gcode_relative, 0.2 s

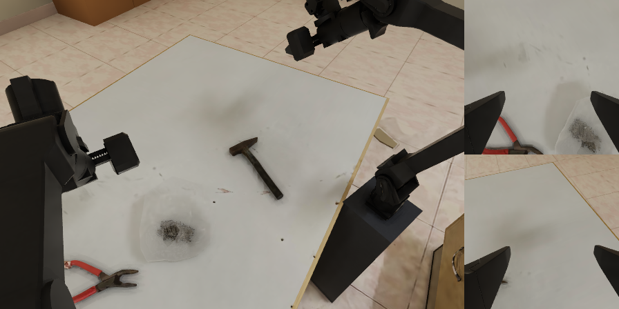R 356 -320 282, 77 -3 -64, -2 -100 2, 86. L 347 243 205, 54 -10 -84, -13 -99 3, 86. Camera -69 223 625, 53 -40 -75, -61 -79 0

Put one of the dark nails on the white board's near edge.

T2 G91 G1 X-45.6 Y-53.8 Z-73.7 A2.8 B17.1 C-6.0 S86.0
